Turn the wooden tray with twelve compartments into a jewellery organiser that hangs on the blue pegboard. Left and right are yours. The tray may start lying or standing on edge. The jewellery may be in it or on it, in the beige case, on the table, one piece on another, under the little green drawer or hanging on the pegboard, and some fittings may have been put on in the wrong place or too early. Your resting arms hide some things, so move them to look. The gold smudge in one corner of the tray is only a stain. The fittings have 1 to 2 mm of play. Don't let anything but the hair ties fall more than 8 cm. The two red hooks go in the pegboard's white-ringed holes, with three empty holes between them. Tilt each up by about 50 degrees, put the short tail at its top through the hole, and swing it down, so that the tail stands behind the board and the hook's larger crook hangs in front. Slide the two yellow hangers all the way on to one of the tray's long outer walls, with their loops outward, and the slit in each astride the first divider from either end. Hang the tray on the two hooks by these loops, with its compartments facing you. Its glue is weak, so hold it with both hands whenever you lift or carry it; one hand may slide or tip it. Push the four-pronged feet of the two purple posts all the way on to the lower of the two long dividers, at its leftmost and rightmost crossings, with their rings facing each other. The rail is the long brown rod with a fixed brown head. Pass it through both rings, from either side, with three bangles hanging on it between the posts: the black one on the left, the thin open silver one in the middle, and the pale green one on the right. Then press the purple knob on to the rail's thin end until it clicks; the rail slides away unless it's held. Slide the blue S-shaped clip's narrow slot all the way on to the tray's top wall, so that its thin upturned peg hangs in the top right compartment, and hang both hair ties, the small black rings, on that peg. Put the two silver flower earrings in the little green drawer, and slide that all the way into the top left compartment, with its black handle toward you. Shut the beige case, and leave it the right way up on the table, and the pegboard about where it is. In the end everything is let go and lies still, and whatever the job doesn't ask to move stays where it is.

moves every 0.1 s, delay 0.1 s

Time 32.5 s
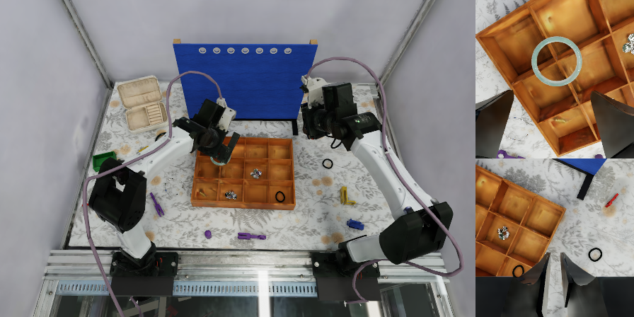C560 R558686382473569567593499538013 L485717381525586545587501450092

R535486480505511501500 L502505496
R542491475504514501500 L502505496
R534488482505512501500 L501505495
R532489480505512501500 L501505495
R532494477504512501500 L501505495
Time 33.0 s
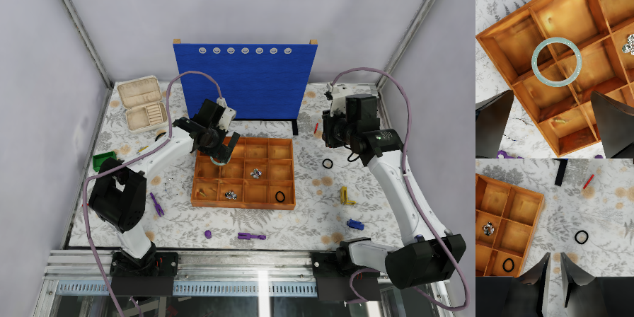C560 R569685376482566573597499525013 L485717382525586545587501450092

R539499471504514501500 L501505495
R532495477504512501500 L501505495
R529495476505512501500 L502505496
R528498475504513501500 L502504496
R532505471503515501500 L502503497
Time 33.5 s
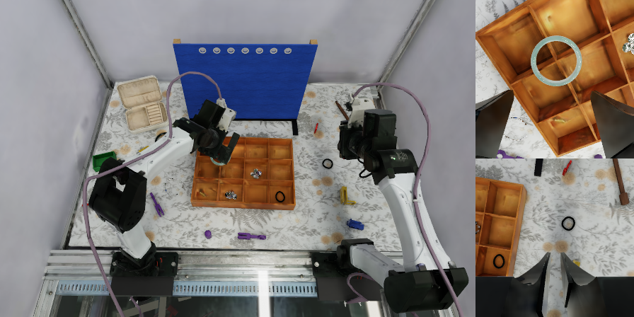C560 R580687367491565576599500512012 L485718381525586545587501451092

R528500476504513500500 L501503498
R522499479504511500500 L501502498
R518501482504509500500 L501502498
R518503483503510500500 L501502498
R516502484503509500500 L501502498
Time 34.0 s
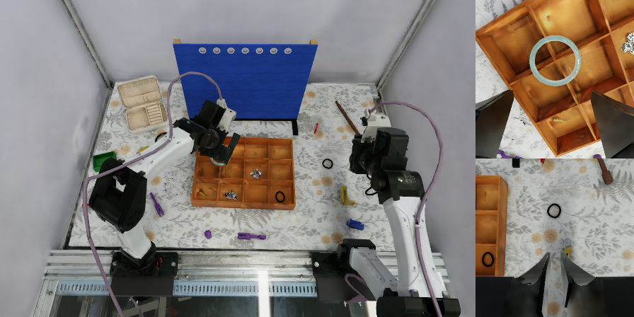C560 R588691358502563578600500498012 L485718381525586545587501451092

R513498487503508500500 L501502498
R512498489502506500500 L500502498
R511498490502506500500 L500502499
R510499490502505500500 L499502499
R508499490502505500500
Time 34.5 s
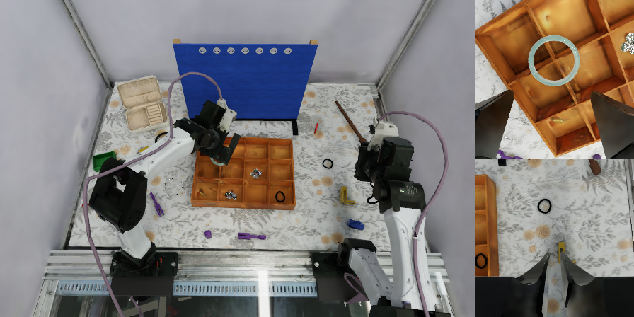C560 R592692355507562578600500491012 L486718381525586544587501451092

R508498490502505500500
R506497493502504500500
R506496494502503500500
R505496496
R504495496
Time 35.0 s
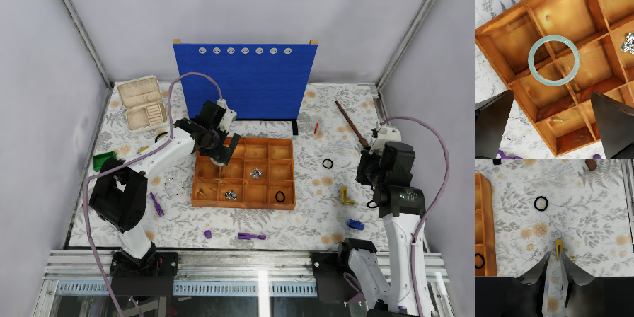C560 R593693353509561578599501488012 L486718381525586544587501451092

R502495497
R502495497
R502495497
R502495497
R502495497
R502495497
R501495497
R501497498
R500498500
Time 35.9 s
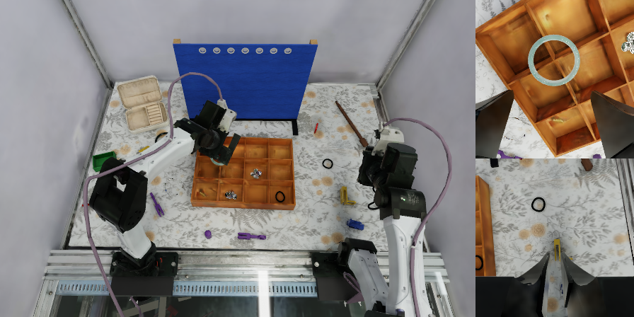C560 R594692353510560579599501486012 L486719381524586544587501451092

hold
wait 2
L503507504499499500500
L506514509
R500498500 L508520512498499500500
R500498500 L510518515
